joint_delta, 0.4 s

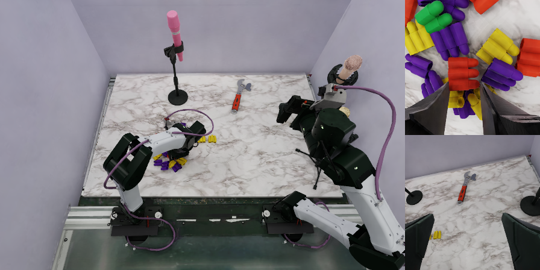R joints 33 45 73 -38 35 17, 242 -251 403, 99 -4 -15, -7 -98 -18, 87. L joints -42 101 63 -52 -32 -64, 255 166 37, 35 40 -84, 43 -87 -23, 36. Camera -174 46 947, 51 -1 -86, -1 -100 0

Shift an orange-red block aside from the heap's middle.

L490423535402488489485
